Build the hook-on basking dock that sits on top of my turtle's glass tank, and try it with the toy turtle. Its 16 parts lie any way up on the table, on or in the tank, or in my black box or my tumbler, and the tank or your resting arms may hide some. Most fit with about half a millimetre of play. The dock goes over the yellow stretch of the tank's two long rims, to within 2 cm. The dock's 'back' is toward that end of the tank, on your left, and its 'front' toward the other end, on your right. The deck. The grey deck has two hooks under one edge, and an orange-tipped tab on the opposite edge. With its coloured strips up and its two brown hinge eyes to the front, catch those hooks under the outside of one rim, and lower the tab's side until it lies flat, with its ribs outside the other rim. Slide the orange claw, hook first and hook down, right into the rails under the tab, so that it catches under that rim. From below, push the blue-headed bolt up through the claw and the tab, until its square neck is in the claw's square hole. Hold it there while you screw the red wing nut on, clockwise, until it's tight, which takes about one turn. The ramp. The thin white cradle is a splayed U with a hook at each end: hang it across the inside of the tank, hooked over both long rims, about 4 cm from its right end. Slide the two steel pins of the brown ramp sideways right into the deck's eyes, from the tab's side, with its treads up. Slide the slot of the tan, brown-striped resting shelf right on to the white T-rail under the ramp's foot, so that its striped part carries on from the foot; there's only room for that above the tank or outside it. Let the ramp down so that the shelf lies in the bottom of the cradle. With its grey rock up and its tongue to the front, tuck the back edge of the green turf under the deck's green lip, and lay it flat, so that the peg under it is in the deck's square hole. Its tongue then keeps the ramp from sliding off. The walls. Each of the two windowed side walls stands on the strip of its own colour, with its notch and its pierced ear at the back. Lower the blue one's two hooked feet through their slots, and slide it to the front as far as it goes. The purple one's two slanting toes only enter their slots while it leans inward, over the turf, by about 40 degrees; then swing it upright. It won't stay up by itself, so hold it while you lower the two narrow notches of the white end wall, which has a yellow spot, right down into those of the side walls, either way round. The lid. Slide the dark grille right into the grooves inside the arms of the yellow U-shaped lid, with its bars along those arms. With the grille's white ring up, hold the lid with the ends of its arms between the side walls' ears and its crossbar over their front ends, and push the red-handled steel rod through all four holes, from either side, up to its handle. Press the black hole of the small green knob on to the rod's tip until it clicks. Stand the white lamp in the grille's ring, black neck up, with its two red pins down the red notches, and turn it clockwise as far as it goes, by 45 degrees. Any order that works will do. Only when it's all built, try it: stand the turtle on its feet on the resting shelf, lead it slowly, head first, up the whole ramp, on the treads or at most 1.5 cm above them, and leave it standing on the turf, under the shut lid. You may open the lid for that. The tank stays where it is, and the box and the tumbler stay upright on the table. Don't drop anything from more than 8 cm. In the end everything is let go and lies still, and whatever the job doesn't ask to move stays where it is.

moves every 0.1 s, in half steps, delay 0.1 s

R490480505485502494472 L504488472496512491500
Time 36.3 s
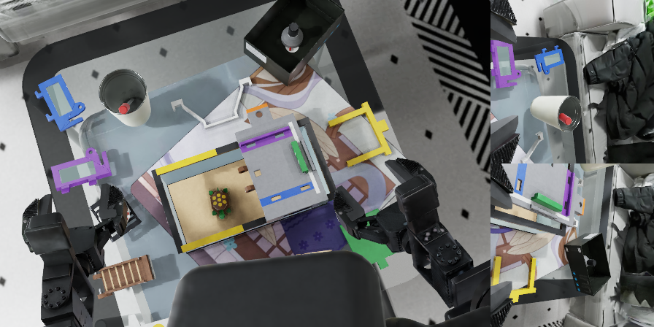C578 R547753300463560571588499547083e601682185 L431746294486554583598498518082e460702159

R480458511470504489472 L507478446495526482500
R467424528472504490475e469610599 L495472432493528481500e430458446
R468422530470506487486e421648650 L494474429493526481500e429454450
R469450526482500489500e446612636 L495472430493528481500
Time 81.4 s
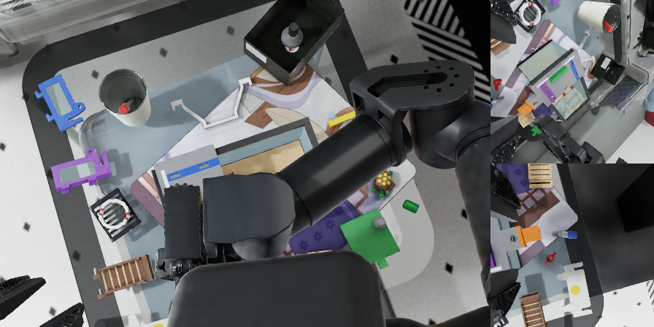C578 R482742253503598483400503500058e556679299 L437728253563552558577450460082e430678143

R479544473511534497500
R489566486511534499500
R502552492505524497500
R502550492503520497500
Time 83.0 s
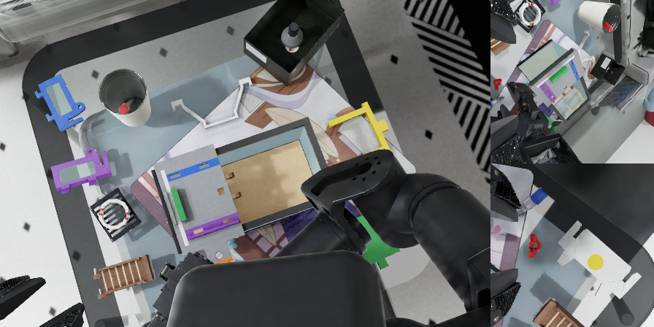C578 R479777249499600499418500557058e548699276 L437728253563552558577450460082e430678143

R498514499502506501500
R498514501502506501500e511520470
R498516499501506498500e512522466
R506516495499506498500
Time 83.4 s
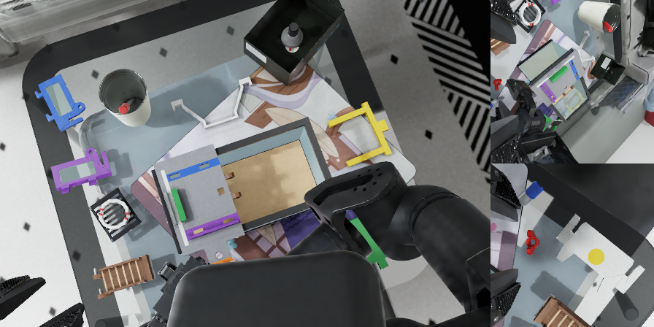C578 R478780249499600500420499560058e549702272 L437728253563552558577450460082e430678143

R502504501
hold
hold
hold
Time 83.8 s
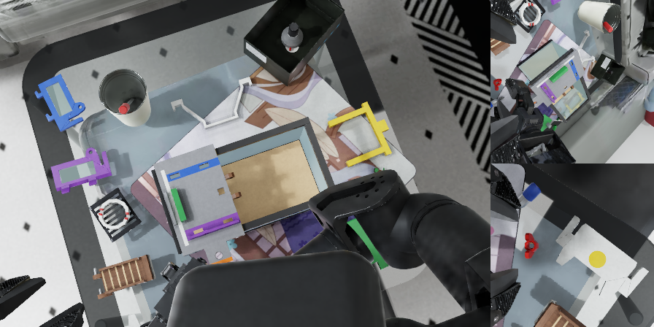C578 R479780249499600500421499561058e550703270 L437728253563552558577450460082e430678143

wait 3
R498520499
R498538499
R504534499
R504524501
R502524501e510514474
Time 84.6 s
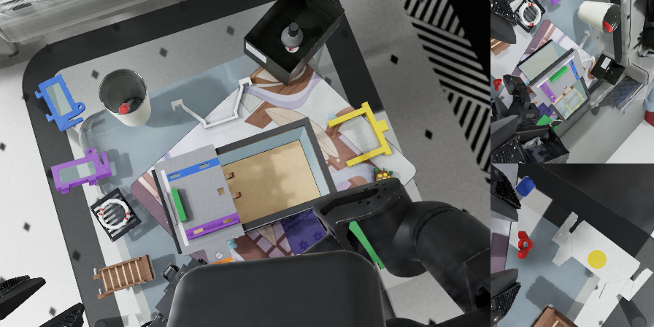C578 R478786249498600501421498561058e551705267 L437728253563552558577450460082e430678143

R502526501e510514472
R505524497
R502516501
R502508499
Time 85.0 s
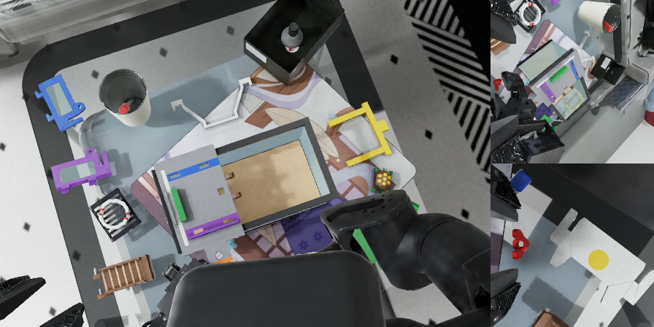C578 R478790250499600501421498561058e552706264 L437728253563552558577450460082e430678143

R501504498
R500502500501500498460
R500502500501500498460
R501502498500500500460
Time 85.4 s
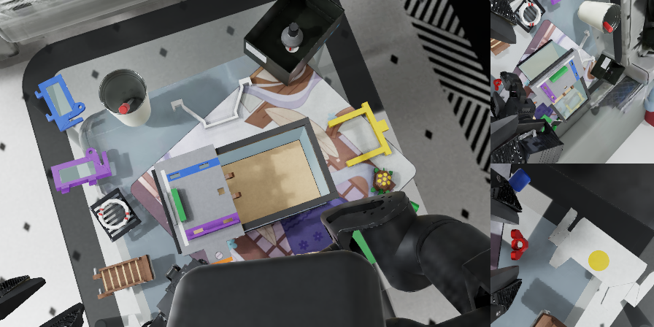C578 R478790249499600500421499561037e552707264 L437728253563552558577450460082e430678143

R502502501500500500464
R502502501500500500464
R502502501500500500464
R502490501
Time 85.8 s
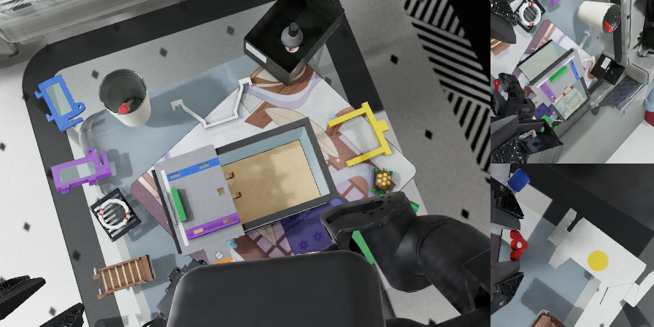C578 R478790249499600501421499561037e552706264 L437728253563552558577450460082e430678143

R500478500
R498482501
R497492503
R499498502
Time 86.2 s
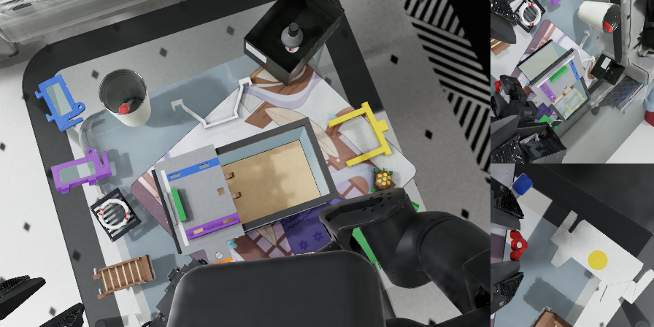C578 R478787249499600500421499561037e552706265 L437728253563552558577450460082e430678143

Re502504492
Re502504492
R503504497
R502504501
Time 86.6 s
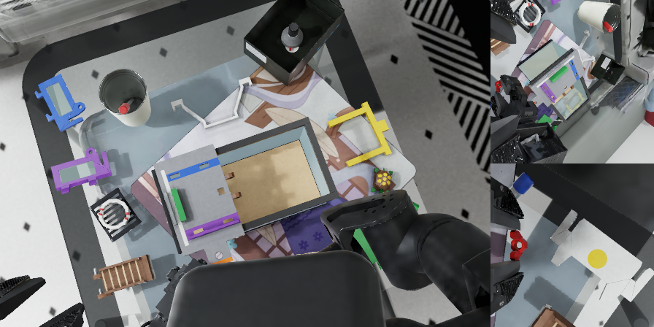C578 R478787249498600501421498561037e552707264 L437728253563552558577450460082e430678143

hold
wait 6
R491500502500516500490
R480500503498532499490
R479498506496536507490
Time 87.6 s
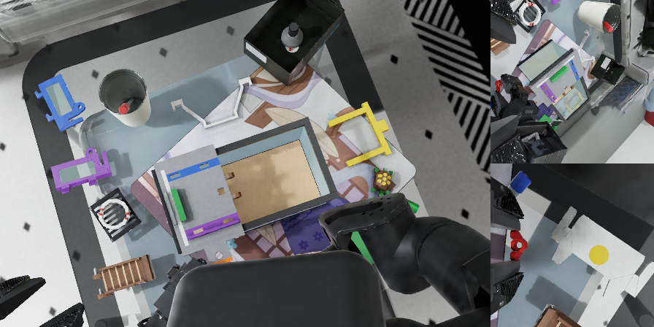C578 R476787251498600501428498569037e551707261 L437728253563552558577450460082e430678143

R496504499494522505490
R500500500498506501490e505506483
Re503504488
hold
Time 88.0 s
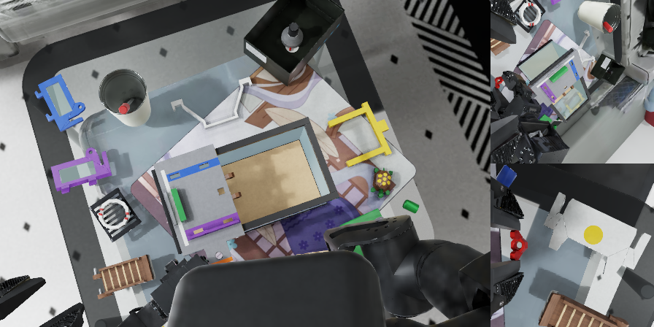C578 R475787250496600499434498575037e552709256 L437728253563552558577450460082e430678143

hold
hold
R510498493502486499490
R518494482502470499490
R517488478500462500490
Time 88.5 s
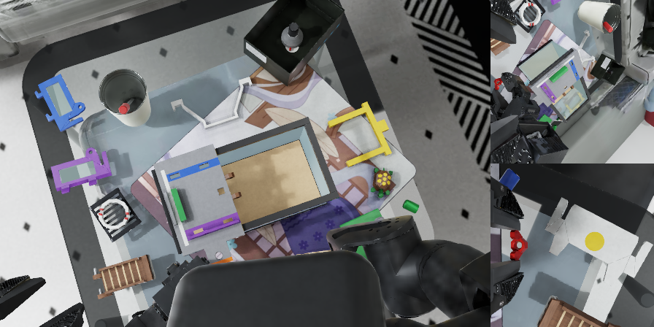C578 R477787248497600499427499568037e554709257 L437728253563552558577450460082e430678143

R512486479499462502490
R514486479502464501490
R517488476502464501490
R517488478500462500490
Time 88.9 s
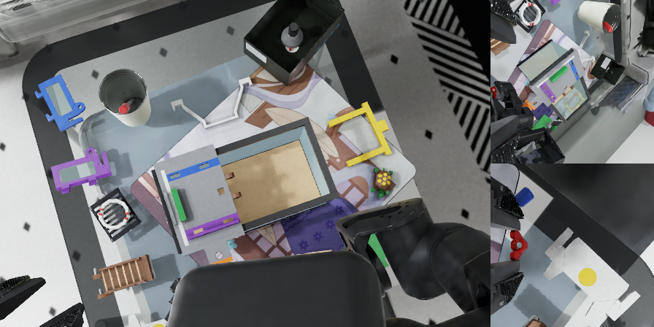C578 R481785244497600499412498547037e558708263 L437728253563552558577450460082e430678143

R518488480500462500490
R523486486502464501490
R531488486500464500490
R547492497500462500490
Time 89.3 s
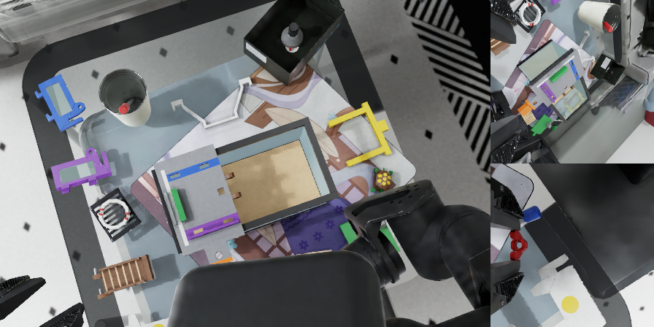C578 R486783240499600498402499522037e564705269 L437728253563552558577450460082e430678143

R560492509502462501490
R566496517502472501490
R563496519500480500490
R563498519500484500490
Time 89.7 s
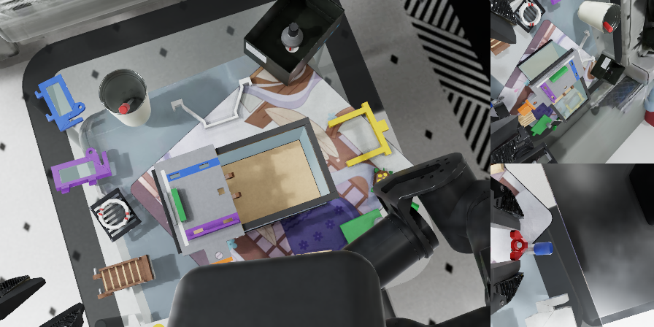C578 R500783244500600499400500501037e574701277 L437728253563552558577450460082e430678143

R533496510500492500490
R528500504500508500490
R530502505502520501490
R539506503500520500490
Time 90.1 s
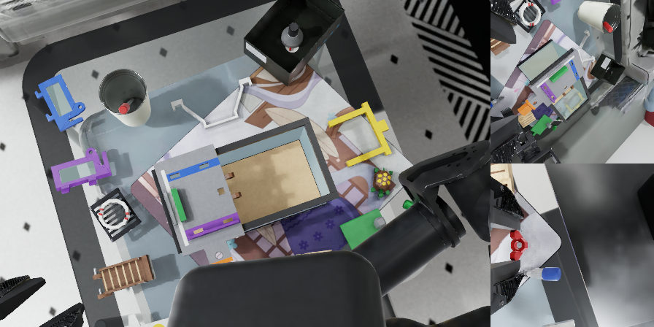C578 R508783247500600500400500505037e581699278 L437728253563552558577450460082e430678143

R523512494498512499490
R509518496500508500490
R502518499
R504516501500504500490
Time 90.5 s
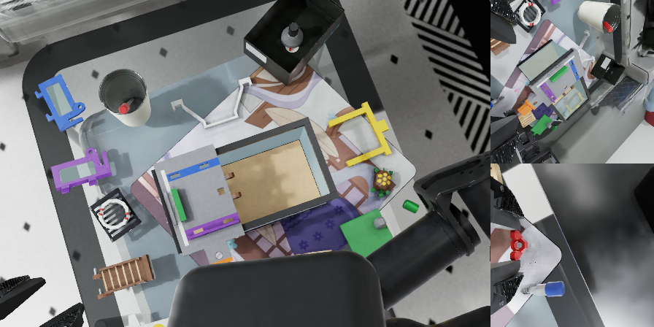C578 R511786246500600500401500511037e585700276 L437728253563552558577450460082e430678143

R504514501500506500490
R504508501
R502510499
R500512500
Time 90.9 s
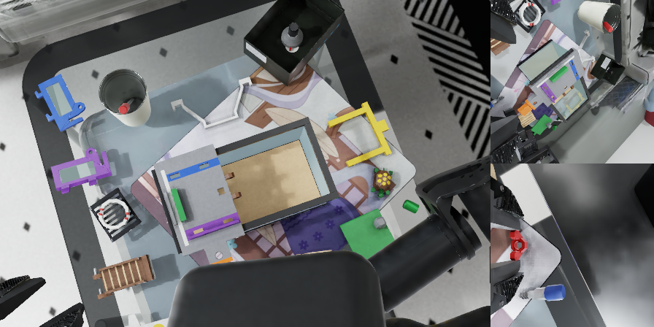C578 R511789246500600500401500514037e585700275 L437728253563552558577450460082e430678143

R500512500
R499504498
hold
hold
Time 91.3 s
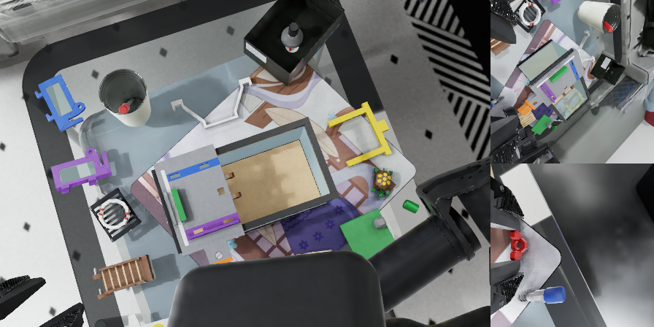C578 R512790246500600500401500514037e585701275 L437728253563552558577450460082e430678143

hold
R499500498500500500516
R499500498500500500516
R500500500500500500514
R499500502500500500507
hold
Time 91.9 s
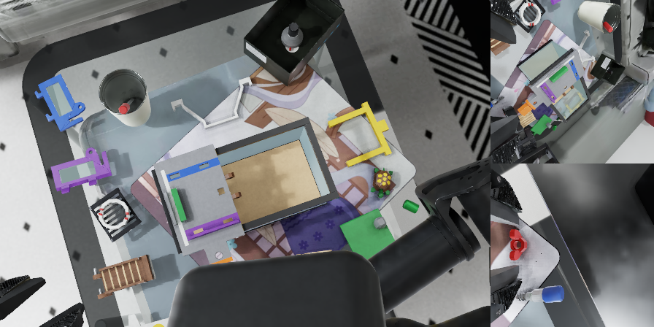C578 R511790246500600500401500514052e585701275 L437728253563552558577450460082e430678143

hold
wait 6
R501488502
R503476503
R501452502
